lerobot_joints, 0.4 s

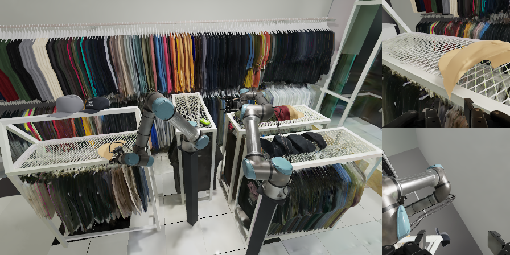R joints 124 -26 29 26 -37 -88, 295 262 309, -88 37 30, 42 31 85, 88. L joints 250 -52 118 -190 -145 238, -521 633 56, -1 87 -48, 100 -4 -9, 38. Camera -915 -466 945, 64 56 -53, 65 -76 -2
{"right_j1.pos": 123.7, "right_j2.pos": -25.5, "right_j3.pos": 29.1, "right_j4.pos": 25.9, "right_j5.pos": -37.4, "right_j6.pos": -87.6, "right_grip.pos": 100, "left_j1.pos": 249.9, "left_j2.pos": -51.5, "left_j3.pos": 118.4, "left_j4.pos": -189.8, "left_j5.pos": -144.6, "left_j6.pos": 237.7, "left_grip.pos": 44}

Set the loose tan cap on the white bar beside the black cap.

{"right_j1.pos": 123.7, "right_j2.pos": -25.5, "right_j3.pos": 29.1, "right_j4.pos": 25.9, "right_j5.pos": -37.4, "right_j6.pos": -87.6, "right_grip.pos": 100, "left_j1.pos": 243.6, "left_j2.pos": -46.0, "left_j3.pos": 115.3, "left_j4.pos": -198.9, "left_j5.pos": -139.6, "left_j6.pos": 230.2, "left_grip.pos": 44}
